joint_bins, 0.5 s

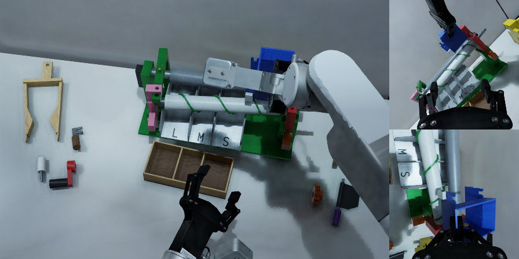R joints 90 17 -84 -57 5 33 55, 671 -62 210, 53 20 -82, 84 0 54, 3. L joints -44 35 85 -112 -25 28 56, 486 5 171, 96 -29 -1, -23 -73 -64, 69. Camera 103 -15 1043, 48 8 -87, 15 -99 0

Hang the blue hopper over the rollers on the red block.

127 130 128 126 128 127 127 0 128 128 128 128 128 128 128 249
